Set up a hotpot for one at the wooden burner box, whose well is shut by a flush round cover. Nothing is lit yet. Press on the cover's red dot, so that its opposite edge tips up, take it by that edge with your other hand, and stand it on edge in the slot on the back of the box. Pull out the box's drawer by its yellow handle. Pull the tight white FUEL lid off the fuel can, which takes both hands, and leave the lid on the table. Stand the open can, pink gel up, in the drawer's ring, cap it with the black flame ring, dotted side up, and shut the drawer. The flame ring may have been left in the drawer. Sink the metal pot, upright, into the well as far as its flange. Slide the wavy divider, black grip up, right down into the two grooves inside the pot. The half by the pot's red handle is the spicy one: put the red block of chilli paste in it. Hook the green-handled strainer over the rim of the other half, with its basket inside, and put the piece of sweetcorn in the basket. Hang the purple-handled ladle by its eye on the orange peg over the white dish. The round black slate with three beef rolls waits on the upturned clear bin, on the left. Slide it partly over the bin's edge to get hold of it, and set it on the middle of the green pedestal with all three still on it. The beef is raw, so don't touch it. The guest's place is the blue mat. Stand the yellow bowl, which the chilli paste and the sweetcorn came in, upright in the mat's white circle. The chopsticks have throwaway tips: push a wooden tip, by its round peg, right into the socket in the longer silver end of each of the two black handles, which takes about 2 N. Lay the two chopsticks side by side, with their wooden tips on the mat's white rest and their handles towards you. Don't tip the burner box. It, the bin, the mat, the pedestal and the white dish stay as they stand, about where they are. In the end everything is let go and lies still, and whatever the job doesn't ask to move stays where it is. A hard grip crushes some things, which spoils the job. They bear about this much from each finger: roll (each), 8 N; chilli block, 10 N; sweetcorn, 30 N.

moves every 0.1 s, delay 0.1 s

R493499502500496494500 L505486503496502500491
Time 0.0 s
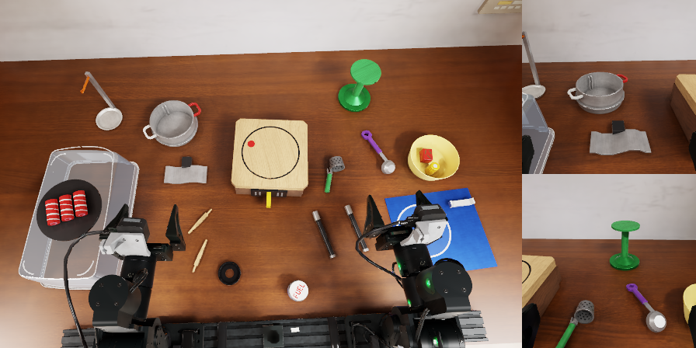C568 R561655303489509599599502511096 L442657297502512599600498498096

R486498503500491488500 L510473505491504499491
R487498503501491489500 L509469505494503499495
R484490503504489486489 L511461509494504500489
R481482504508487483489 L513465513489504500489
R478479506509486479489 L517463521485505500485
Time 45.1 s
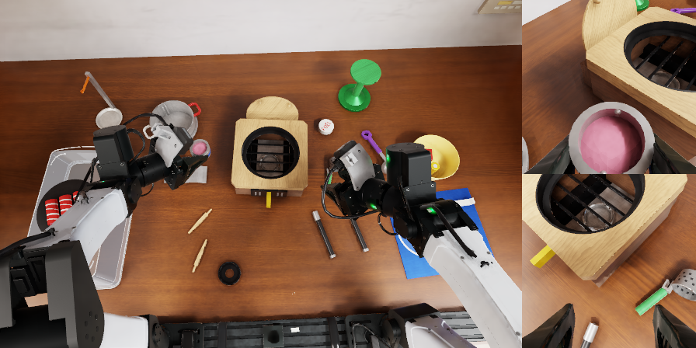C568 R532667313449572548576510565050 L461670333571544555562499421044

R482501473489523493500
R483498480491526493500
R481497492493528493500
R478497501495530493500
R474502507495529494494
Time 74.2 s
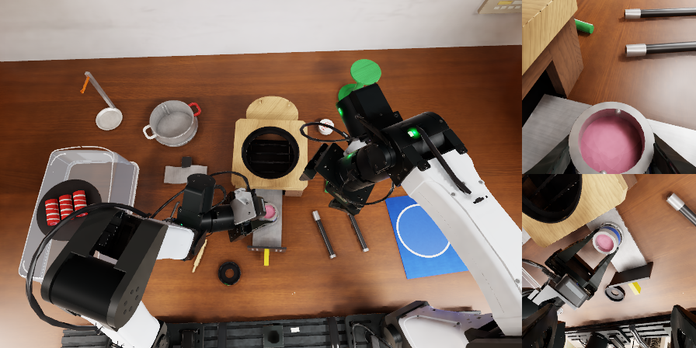C568 R521651302461592505575535444074 L500693302587544521524499403044

L500504499
L500504500
L500503500
hold
hold
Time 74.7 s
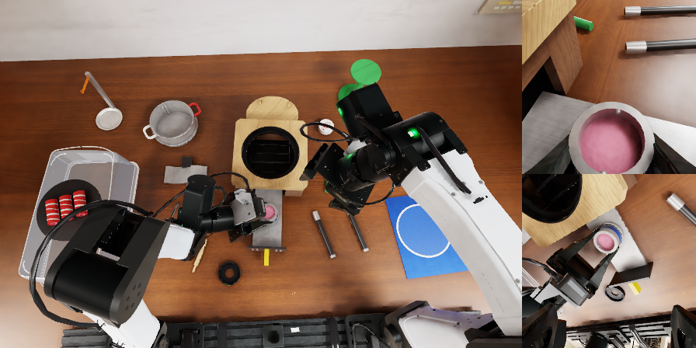C568 R521651302461592505575535444074 L500694302587544521524499403044

hold
L501501500500500500518
L501501500500500500518
L500501500499500500515
hold
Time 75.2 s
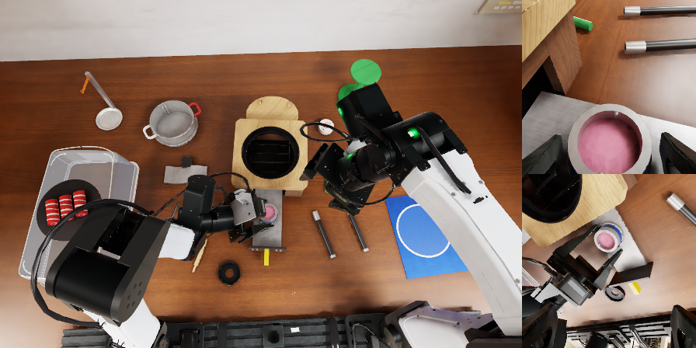C568 R521651302461592505575535444074 L500694302587544521524499403060

hold
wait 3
L493488502503500499500
L486477503506500497500
L480465506510500497500
L476462505512500499500
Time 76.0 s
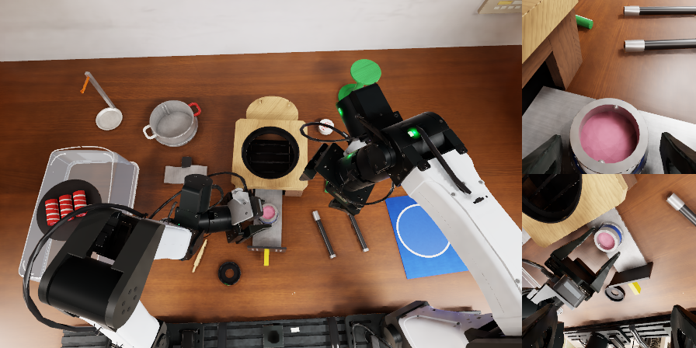C568 R521651302461592505575535444074 L497692302587544521525497403060

L482463501511501502500
L489464500511502503500
L493464499510502505500
L493464502509501506500
L493463505510500507500
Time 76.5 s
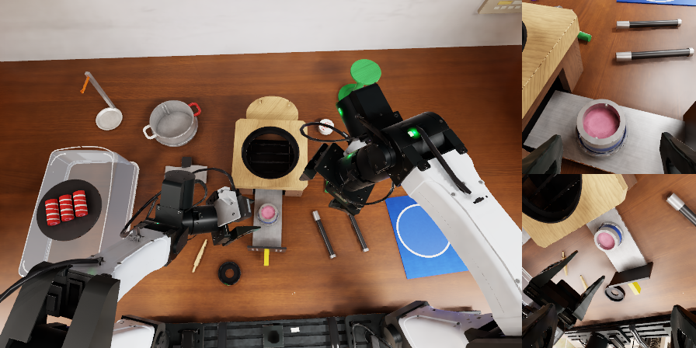C568 R521651302461592505575535444074 L492681298586547520523498403060

L493463507510499509500
L492464505509498510500
L493462504509499511500
L493461502508499511509
L494460501508499512509
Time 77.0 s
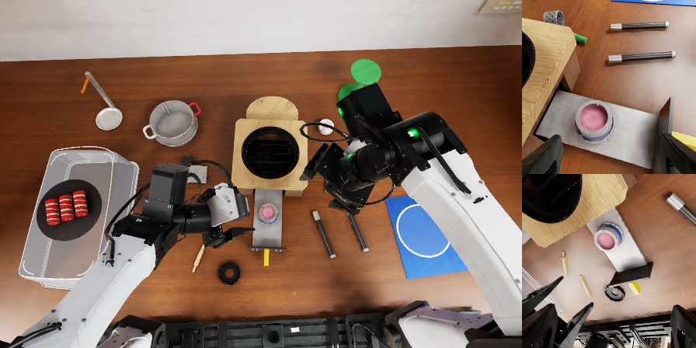C568 R521651302461592505575535444074 L489670295581556519524498403060

L493461498508499513500
L492461497508499514500
L490467492506499517500
L488473489505499519500
L485490484502499521500
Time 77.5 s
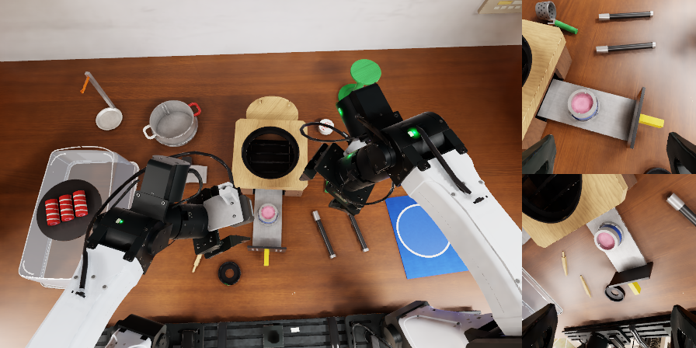C568 R521651302461592505575535444074 L486657288569571515523498403069

L482502482499499522500
L480516482498499523506
L481522485499499522506
L486516494502498516500
L485523491501498516500
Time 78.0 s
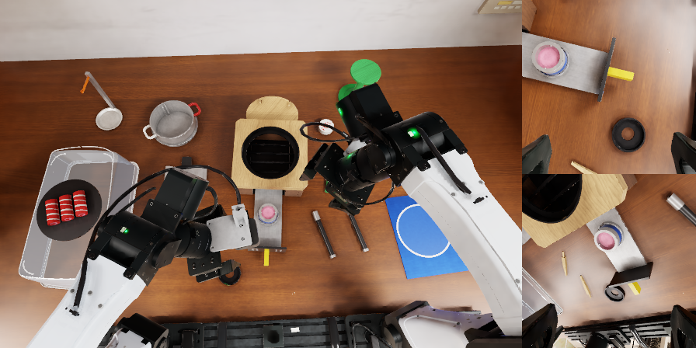C568 R521651302461592505575535444074 L482661278548587507521496402074

L483531486499498517500
L482533484498498516500
L483534486499498516500
L485532489501498515500
L487528492502498513500
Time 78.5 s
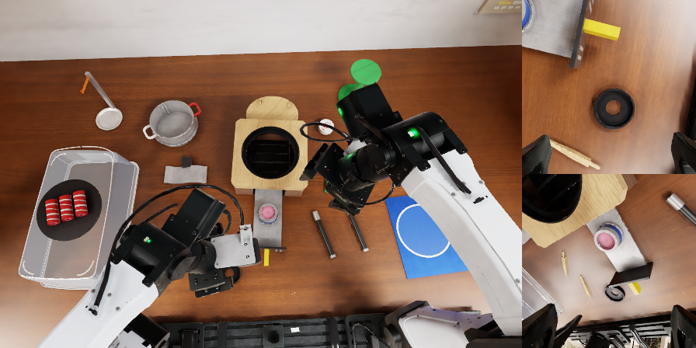C568 R521651302461592505575535444074 L478672270531595501521494402074

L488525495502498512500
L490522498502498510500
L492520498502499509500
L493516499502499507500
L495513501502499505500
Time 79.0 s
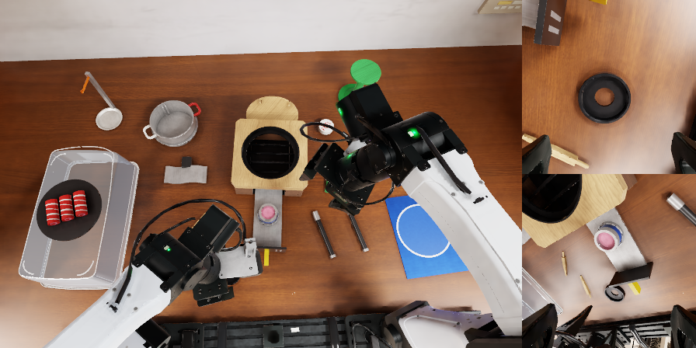C568 R521651302461592505575535444074 L475681267521598500521495402074

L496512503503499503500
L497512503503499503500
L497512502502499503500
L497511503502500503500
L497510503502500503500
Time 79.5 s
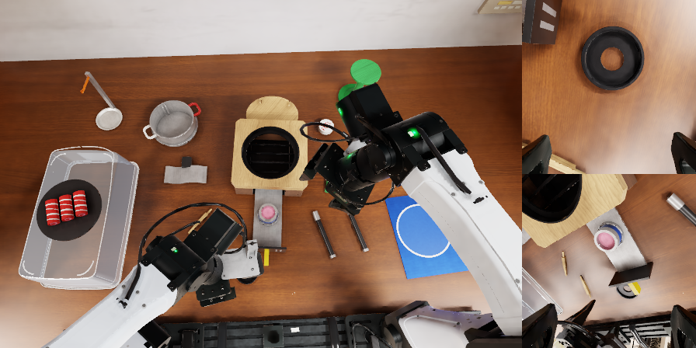C568 R521651302461592505575535444074 L476685267519598501522496403074

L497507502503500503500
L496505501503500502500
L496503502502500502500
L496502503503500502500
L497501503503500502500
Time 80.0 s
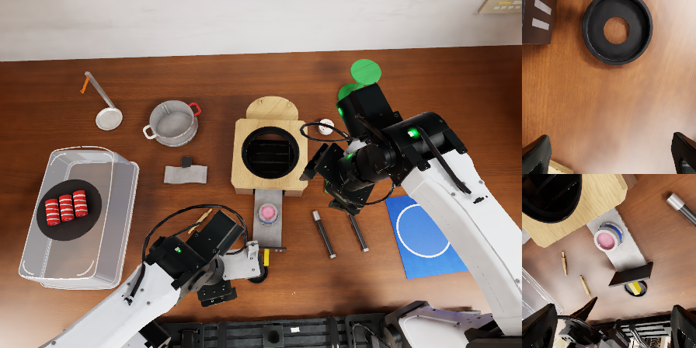C568 R521651302461592505575535444074 L476687267519598500522496403074

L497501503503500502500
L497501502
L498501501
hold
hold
